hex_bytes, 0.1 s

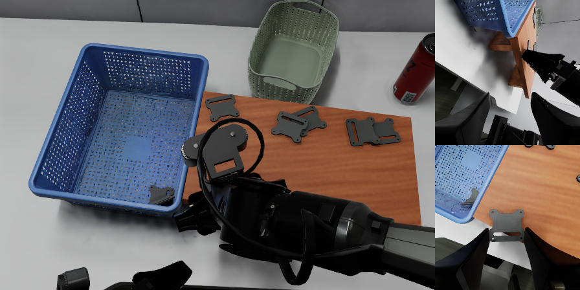R 8 549 213, -13 89 43, 94 -2 33, 49. L -54 546 97, 63 44 64, 30 -90 32, 57. Camera 691, 0 88 48, 100 0 0

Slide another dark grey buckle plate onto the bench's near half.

7FD7FF80A8008008008F18008008008008008006C5
